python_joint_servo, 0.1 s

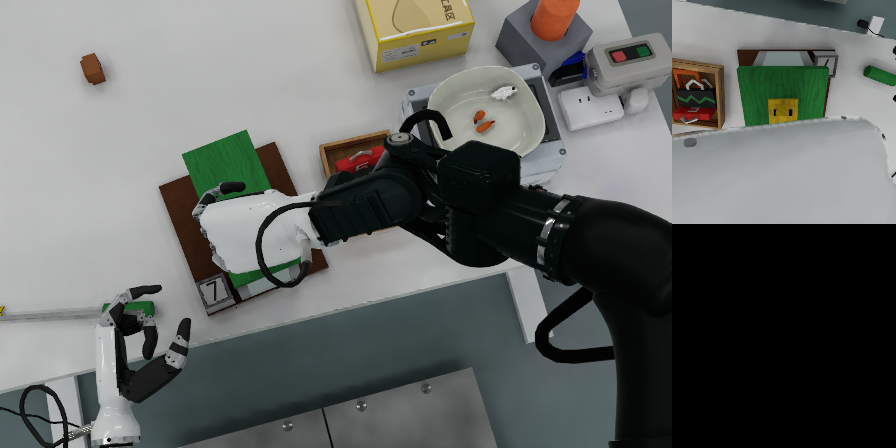R joints 88 -9 -22 59 -128 -26 22, 441 11 211, 18 3 -98, -14 99 0, 38, tips -27 121 160, -31 180 177, -33 125 126, -53 131 115, -72 137 105. L joints 5 9 -55 -77 68 24 -29, 389 123 157, 44 -85 27, 89 46 0, 44, tips 29 111 194, 30 190 204, 39 130 153, 60 135 147, 81 139 140. Camera 155 -14 1118, 28 -7 -96, -25 -97 0
right.servo_j([1.533, -0.165, -0.390, 1.027, -2.242, -0.451, 0.382])
right.gripper.move(0.038)
right.move_thumb(-0.027, 0.121, 0.160)
right.move_index(-0.031, 0.180, 0.177)
right.move_middle(-0.033, 0.125, 0.126)
right.move_ring(-0.053, 0.131, 0.115)
right.move_little(-0.072, 0.137, 0.105)
left.servo_j([0.093, 0.161, -0.958, -1.351, 1.180, 0.416, -0.513])
left.gripper.move(0.044)
left.move_thumb(0.029, 0.111, 0.194)
left.move_index(0.030, 0.190, 0.204)
left.move_middle(0.039, 0.130, 0.153)
left.move_ring(0.060, 0.135, 0.147)
left.move_little(0.081, 0.139, 0.140)

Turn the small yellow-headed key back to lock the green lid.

right.servo_j([1.512, -0.148, -0.395, 1.000, -2.249, -0.463, 0.378])
right.gripper.move(0.044)
left.servo_j([0.091, 0.162, -0.955, -1.352, 1.176, 0.419, -0.512])
left.gripper.move(0.042)
